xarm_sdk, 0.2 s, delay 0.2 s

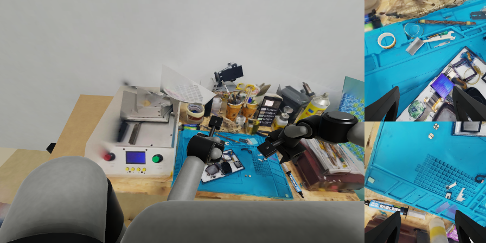R 402 -286 127, 0 0 -100, 92 40 0, 55. L 462 -53 110, 60 -28 -75, -42 -91 0, 55. Base. Camera 62 61 652, 70 1 -71, 0 -100 0
right.set_servo_cartesian([401.6, -285.8, 126.8, 179.8, 0.1, 113.7])
right.set_gripper_position(522)
left.set_servo_cartesian([462.3, -52.7, 110.3, -179.8, -41.8, -25.2])
left.set_gripper_position(524)
base.move(0.0, 0.0, 0.0)

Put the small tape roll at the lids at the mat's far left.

right.set_servo_cartesian([448.1, -313.6, 82.0, 180.6, 0.4, 109.2])
right.set_gripper_position(244)
left.set_servo_cartesian([508.5, -24.1, 88.1, -180.2, -41.6, -25.8])
left.set_gripper_position(468)
base.move(-0.2, 0.0, 0.0)
